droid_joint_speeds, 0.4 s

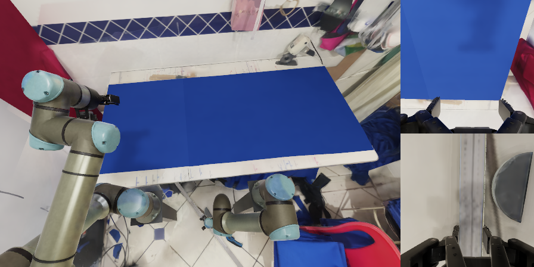R joints 172 59 35 -184 -90 -131, -98 -13 -846, 0 0 -100, 56 -83 0, 38. L joints 73 -128 112 -104 -83 -14, 367 380 435, 50 -1 -87, 1 100 -1, 87. Camera -123 30 1021, 47 -3 -88, -10 -99 -2

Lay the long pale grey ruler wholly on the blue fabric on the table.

[0.00, -0.20, 0.38, -0.18, 0.00, 0.00, 1.00, 0.00, 0.00, 0.00, 0.00, 0.00, 0.00, 0.00]
